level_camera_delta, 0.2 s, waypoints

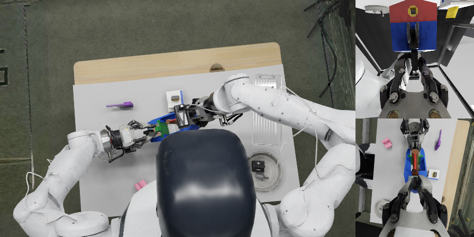R 31 1406 235, -60 78 -16, -24 1 97, 11. L -81 1476 206, 97 9 25, -25 -1 97, 14. Camera 1625, 0 99 16, 100 0 0

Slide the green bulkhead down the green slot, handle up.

R500500500500500500489 L501500500500500499486
